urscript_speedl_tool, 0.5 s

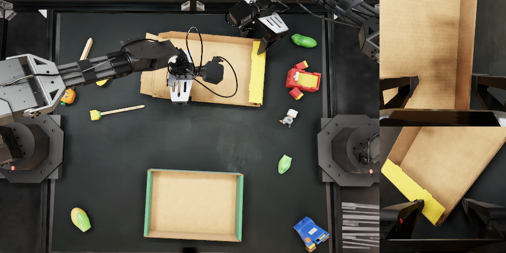R 184 807 302, -19 85 -48, -50 34 80, 67. L -14 827 169, 19 96 -19, -5 -18 -98, 65. Camera 847, 0 100 7, 100 0 0

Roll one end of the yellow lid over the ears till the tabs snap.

speedl(in_tool([0.000, 0.003, 0.014, -0.17, -0.13, 0.07]), a=5) # right
rq_move(0) # right
speedl(in_tool([-0.012, -0.002, 0.013, -0.01, -0.04, 0.00]), a=5) # left
rq_move(0) # left
